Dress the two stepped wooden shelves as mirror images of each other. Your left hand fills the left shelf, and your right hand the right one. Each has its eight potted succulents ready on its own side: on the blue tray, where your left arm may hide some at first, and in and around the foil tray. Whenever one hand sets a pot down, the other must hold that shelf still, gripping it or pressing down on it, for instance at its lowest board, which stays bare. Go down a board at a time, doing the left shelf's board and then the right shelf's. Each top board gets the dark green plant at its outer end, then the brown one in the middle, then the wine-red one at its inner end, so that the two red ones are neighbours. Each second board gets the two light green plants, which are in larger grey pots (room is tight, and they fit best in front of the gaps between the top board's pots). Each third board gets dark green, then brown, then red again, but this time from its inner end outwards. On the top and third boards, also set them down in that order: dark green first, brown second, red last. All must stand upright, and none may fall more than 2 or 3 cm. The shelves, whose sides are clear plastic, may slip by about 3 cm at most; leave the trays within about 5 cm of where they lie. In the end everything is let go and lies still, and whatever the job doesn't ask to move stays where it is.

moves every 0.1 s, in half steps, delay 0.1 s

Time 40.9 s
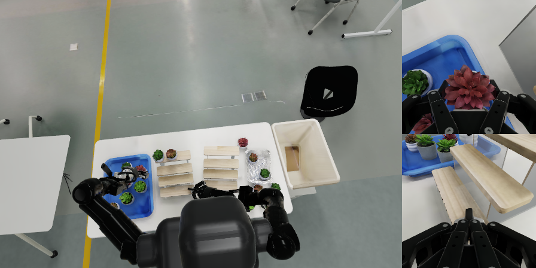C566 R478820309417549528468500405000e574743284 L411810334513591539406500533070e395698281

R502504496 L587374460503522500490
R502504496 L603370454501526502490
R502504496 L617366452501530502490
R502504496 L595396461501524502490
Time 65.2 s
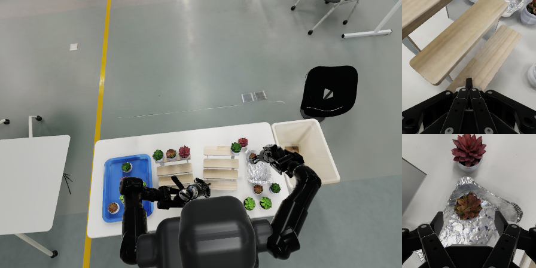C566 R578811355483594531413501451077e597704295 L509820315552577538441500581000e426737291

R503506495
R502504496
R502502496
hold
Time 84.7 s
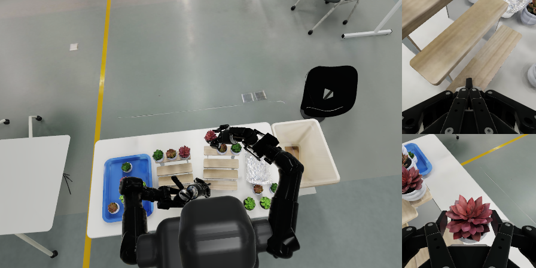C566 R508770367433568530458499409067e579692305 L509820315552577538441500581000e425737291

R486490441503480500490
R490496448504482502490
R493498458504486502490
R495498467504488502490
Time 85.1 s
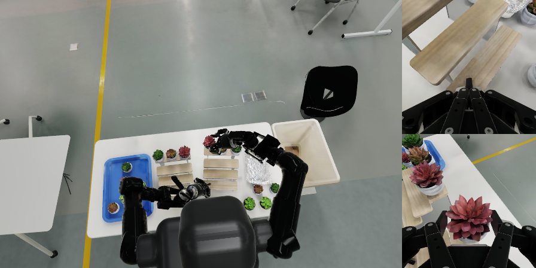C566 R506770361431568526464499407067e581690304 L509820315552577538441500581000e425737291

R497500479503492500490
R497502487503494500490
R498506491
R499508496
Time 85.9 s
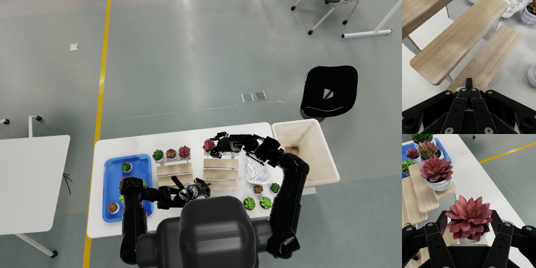C566 R506772357430568523468499405067e582691304 L509820315552577538441500581000e425737291

R498502501
hold
hold
hold
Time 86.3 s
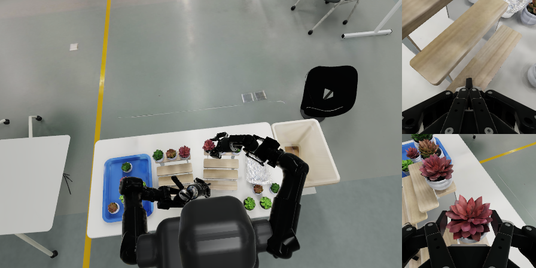C566 R506773357430568523468500405067e582691304 L509820315552577538441500581000e425737291

hold
hold
hold
hold
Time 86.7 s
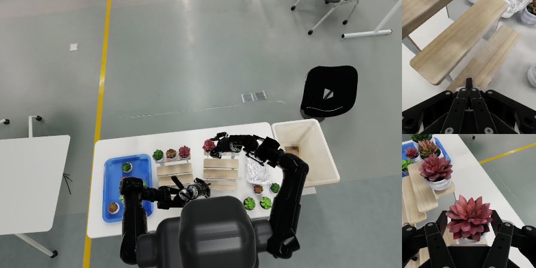C566 R506773357430567523468500405067e581691304 L509820315552577538441500581000e425737291

R500504500
R501512502
R501516502
R501520502
R501520502 Le495510491
R501518502 Le492512488
R501514502
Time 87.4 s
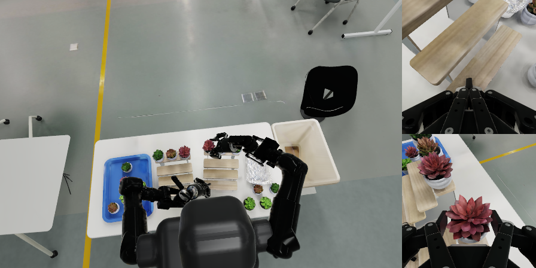C566 R506774357430567524468500405067e581692304 L509820315552577538441500581000e425737291

R502510499
R502506499500500500514
R502504499500500500508
R500504500502500499506
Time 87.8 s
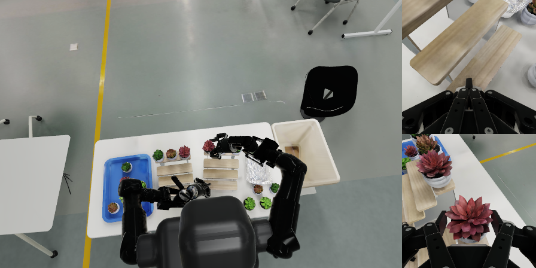C566 R506775357430567524468500405071e581693304 L509820315552577538441500581000e424739289

R501502502
hold
hold
R510488497
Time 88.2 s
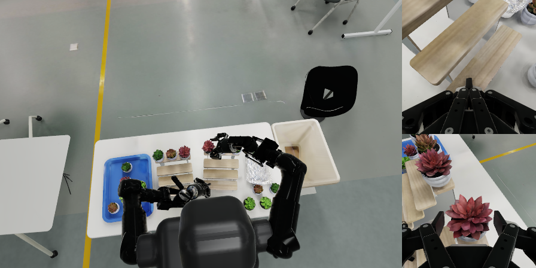C566 R506776357430567524468501405075e581693304 L509820315552577538441500581000e424739289

R521474490
R530458477
R538444467
R530450456500502503500 L495486497e486502493
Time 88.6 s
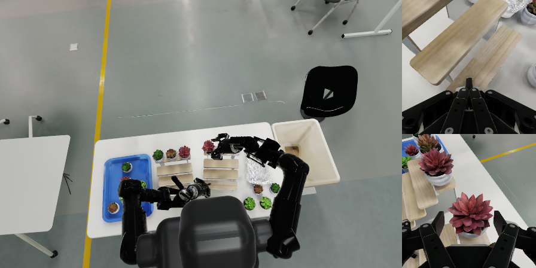C566 R508774356430568524469501405075e583691303 L509820315552577538441500581000e424739289

R521460445 L489470493e476496494
R513470439501504504500 L473450487
R507476434 L465432480
R495490420502504506460 L448430476502500496500
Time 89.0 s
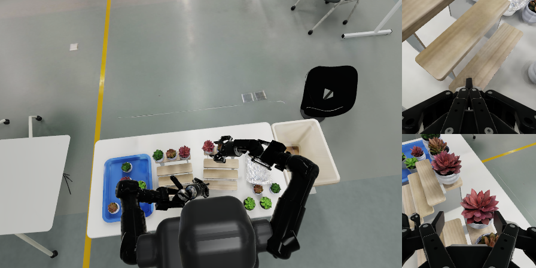C566 R511770349430567524468500405075e589687300 L506818314550578538440499580000e420738288

R484502408504504507460 L431434475503502495500
R475512397505504509460 L417440474505502493500e405454466
R465528398503504510460 L406448473503502495500e398452455
R458542396503504510470 L398456467
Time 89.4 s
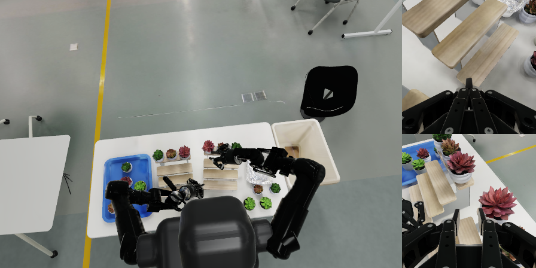C566 R509770339429565526466501406013e592686298 L497812312551577539441499580000e410733285

R452552398502502511487 L392462463
R459544419503502510500 L414468471
R453552424502500511500 L412474468500498497540
R450562429502500511500 L407476469500498497540e427452439
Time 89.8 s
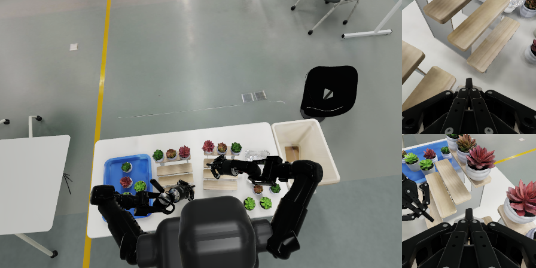C566 R504775330427562528466502406000e592690299 L486808310551576539441498580005e400728280

R442572429502500511500 L400478467499496498540e426446432
R451560442502500509500 L417482471497496497540
R448566445502498509500 L414482471497496497540
R444572448502498509500 L409484470496496498533
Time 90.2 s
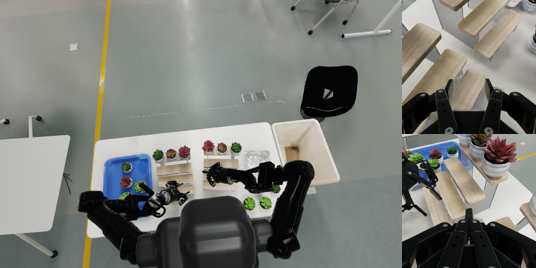C566 R498783322424559528466501406000e587700301 L473807306550577540439498579071e392722272

R439582447503498510500 L400484470496494498518
R449570456502498509500 L418486475497496500506
R445574457502498509500 L414488474497494500500
R442578457502498509500 L408488473497494500500
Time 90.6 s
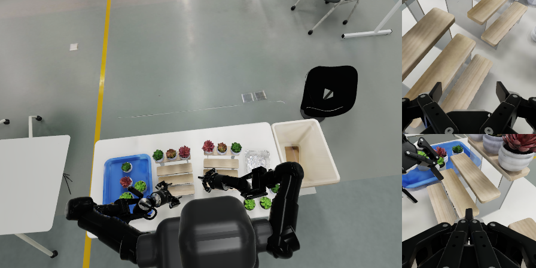C566 R492792317422556528467501406000e582709302 L462806304548578541438498578088e386716265

R437588457503498510500 L400490472497492500500
R448574463502498509500 L417490477496494498500
R450574466502498509500 L412492478496492498500
R451576468502498509500 L405494479496492501500
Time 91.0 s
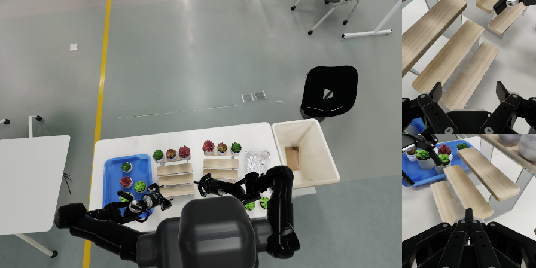C566 R486801313420553528467501405000e576719301 L451805301546579541436498577088e383710259

R450580469502498509500e464596457 L395496476496492501500
R458566475502498506500e475582458 L415496481496492501500
R465560480 L409498480496492501500
R473552487 L405498481496492501500
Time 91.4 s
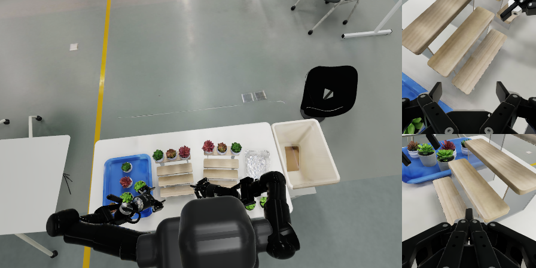C566 R482808310419551528468501405000e572727298 L440805299544580541434498575088e381705254

R480554489 L395500479496490501500
R485542492e496550464 L415500484497492500500
R488536495500498503500e500544466 L409502483497492500500
R492532497 L406504483496492501500
